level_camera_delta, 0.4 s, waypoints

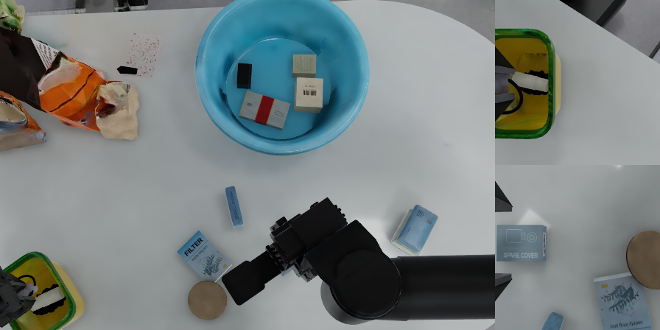R 79 786 89, 0 100 1, -56 0 83, 64. L -352 715 13, 0 100 -1, -61 1 80, 20. Camera 848, 0 95 30, 100 0 0

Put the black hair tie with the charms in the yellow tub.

R498506500500500500501 L502507502501500500494
